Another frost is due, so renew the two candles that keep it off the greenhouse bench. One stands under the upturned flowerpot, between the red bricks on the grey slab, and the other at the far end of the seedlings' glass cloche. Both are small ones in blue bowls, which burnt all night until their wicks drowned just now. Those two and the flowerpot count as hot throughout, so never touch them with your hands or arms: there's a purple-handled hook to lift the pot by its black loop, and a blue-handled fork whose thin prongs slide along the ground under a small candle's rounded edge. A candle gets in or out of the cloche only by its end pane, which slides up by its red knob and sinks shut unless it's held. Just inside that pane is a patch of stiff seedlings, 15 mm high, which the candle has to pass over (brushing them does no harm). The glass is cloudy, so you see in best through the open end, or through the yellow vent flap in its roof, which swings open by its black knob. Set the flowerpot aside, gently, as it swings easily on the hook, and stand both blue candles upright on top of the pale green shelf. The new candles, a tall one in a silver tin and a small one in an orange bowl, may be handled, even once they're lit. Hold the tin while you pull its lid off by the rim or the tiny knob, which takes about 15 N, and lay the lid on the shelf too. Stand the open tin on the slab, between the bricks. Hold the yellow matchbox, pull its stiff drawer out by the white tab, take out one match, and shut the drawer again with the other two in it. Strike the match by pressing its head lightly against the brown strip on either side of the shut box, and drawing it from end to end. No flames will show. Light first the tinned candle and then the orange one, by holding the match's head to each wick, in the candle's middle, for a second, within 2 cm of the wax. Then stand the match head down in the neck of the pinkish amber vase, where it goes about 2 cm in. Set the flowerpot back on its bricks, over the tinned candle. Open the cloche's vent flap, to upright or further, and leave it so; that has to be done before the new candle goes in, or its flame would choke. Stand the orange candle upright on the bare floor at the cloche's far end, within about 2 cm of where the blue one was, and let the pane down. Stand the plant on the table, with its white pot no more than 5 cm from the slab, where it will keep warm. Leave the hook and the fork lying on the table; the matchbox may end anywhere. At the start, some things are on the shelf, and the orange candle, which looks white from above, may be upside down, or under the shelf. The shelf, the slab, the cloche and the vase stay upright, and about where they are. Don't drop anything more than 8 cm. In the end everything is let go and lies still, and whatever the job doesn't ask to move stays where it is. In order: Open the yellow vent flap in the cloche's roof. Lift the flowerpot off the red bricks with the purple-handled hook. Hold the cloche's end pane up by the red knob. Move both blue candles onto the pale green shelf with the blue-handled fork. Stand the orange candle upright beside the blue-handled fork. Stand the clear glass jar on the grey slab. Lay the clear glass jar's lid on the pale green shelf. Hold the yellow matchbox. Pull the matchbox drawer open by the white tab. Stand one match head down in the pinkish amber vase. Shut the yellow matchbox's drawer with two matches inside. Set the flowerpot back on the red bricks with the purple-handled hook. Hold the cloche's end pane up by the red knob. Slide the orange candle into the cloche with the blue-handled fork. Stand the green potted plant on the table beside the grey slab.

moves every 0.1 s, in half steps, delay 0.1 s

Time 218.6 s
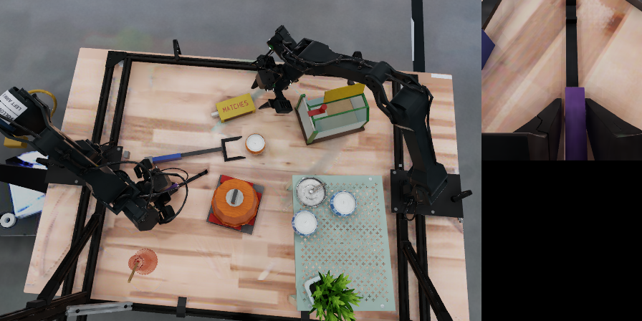C576 R511741356439578486526503404044 L450752290553580529546501411032

R510486490498514501492 L498488494
R513484487499516498500 L491482492
R516482484499518498500 L488478492
R517480486498518501500 L486478493
